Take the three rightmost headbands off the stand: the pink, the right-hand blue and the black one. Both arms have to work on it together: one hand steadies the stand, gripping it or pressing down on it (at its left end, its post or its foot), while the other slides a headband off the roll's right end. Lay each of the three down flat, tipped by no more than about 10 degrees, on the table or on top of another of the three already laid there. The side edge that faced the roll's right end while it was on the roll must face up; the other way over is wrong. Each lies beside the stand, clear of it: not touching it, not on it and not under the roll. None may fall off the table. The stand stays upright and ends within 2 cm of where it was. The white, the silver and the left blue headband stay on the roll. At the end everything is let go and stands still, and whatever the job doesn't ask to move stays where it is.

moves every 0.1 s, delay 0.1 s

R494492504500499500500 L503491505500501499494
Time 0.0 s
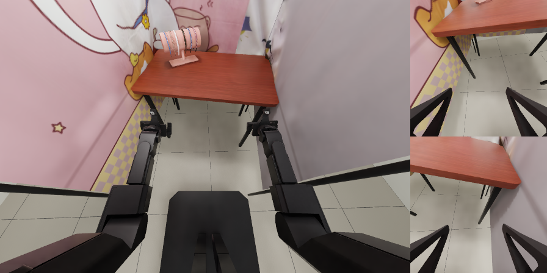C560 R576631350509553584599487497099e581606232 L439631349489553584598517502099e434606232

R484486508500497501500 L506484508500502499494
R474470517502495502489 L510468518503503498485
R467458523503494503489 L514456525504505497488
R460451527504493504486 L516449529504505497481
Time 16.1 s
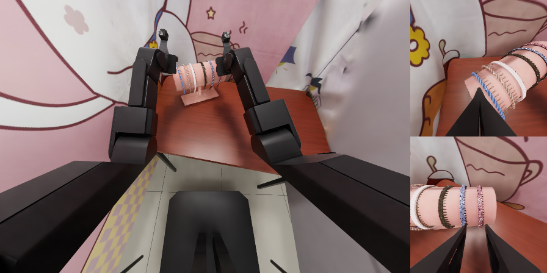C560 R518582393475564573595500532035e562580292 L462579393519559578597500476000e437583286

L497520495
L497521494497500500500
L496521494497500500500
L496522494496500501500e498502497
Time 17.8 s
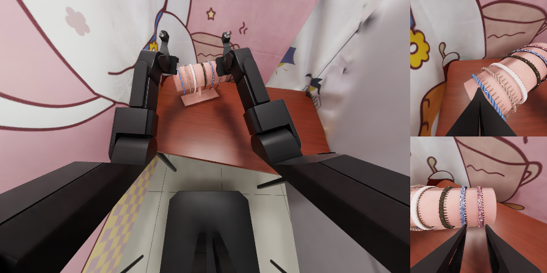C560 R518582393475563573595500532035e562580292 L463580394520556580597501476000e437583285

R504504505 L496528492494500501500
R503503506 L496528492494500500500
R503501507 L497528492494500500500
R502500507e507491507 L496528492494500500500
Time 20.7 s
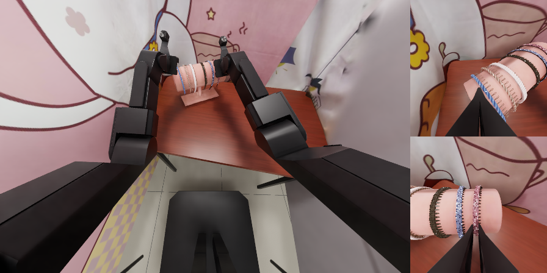C560 R516587398474563573594500533009e564575296 L463580394520556580597501476000e437583285

L496525492494499501500
L496525492494499501500
L497524492494500500500
L497524492495500500500
L496523492495500501500
L496523492494500501500
L496523492494499500500
L496522493495499500500
R511497502 L497522493495500501500
R522496505 L497522493495500500500
R542495511 L496522493495500500500
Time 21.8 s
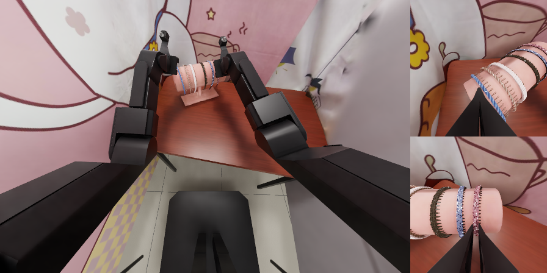C560 R516587398473563573594501534009e565574296 L463580394519557580597501476000e437583285

R556495516501502498492 L496522493495499500500
R559495510503501489492 L496523493495499500500
R553495501504500481492 L497523493495500501500
R542496495505498477492 L497522493495500500500
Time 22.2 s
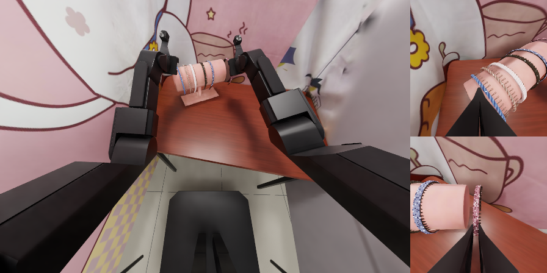C560 R536588402480565573594491534009e576572296 L463580394519557580597501476000e437583285

R533492493507496477492 L497523493495500500500
R526502489507495477492 L496523493495499500500
R523513486506496477492 L496523493495499500500
R520520484504496477493 L497523493495500501500
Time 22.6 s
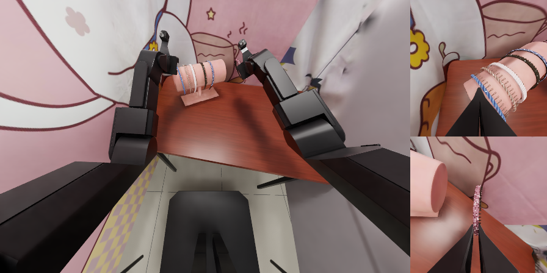C560 R550588400499562578583458535009e586571293 L463580394519557580597501476000e437583285

R517519484504496477492 L497523493495500500500
R518515486505496477492 L497523493495500500500
R517515486505495478492 L496523493495499500500
R519517485505496477492 L496523493495499500500
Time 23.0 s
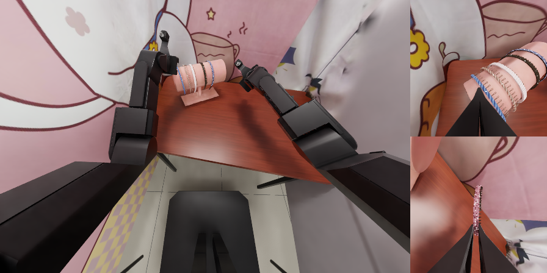C560 R559598394517554583559427536009e593573288 L463580394519557580597501476000e437583285

R519518485505496477492 L496523493495500500500
R517520484504496478492 L496523493495500500500
R518520484504496478492 L496523493495499500500
R515526487504496480492 L496523493495499500500
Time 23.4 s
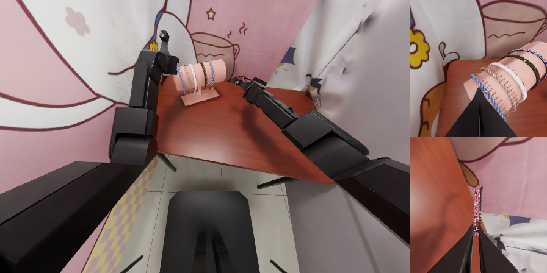C560 R567605389529539587529410531009e598574284 L463580394519557580597501476000e437583285

R513534489503497482492 L497523493495500501500
R509536492500499488492 L497524493495500500500
R506534493498500494492 L497523493495500500500
R500520497 L496524493495499500500
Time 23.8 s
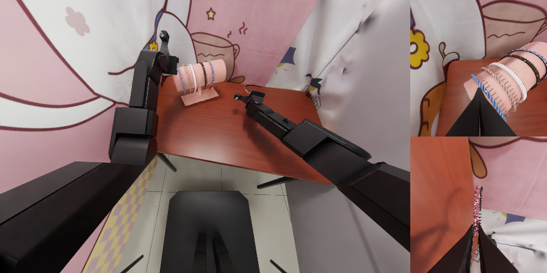C560 R572615386533531589513405528009e598576282 L463580394519557580597501476000e437583285

R494512499 L496524493495499500500
R493507500 L497524493495500500500
R495506499 L497524493495500500500
R495504498 L496524493495500500500
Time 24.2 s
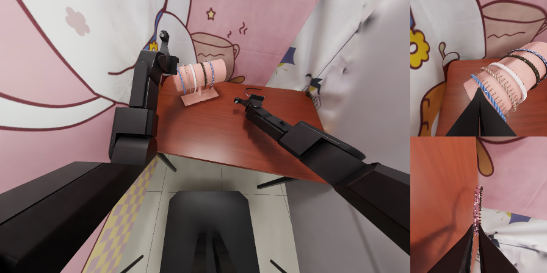C560 R573620386534531589512405528009e597577282 L463580394519557580597501476000e437583285

R494502498 L496524493495500501500
R493502498 L496524493495499500500
R493501499 L496524493495499500500
R493501499 L496524493495500500500
R495501499 L497524493495500500500
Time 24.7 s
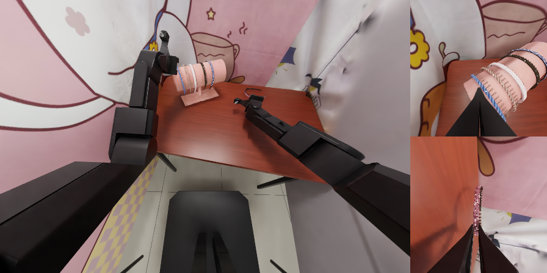C560 R572620386533531589511405529009e596577282 L463580394519557580597501476000e437583285

R497500499 L496524493495499500500
L496525493495499500500
L496525493495500500500
L497524493495500500500
R499499500500500500540 L496524493494499501500
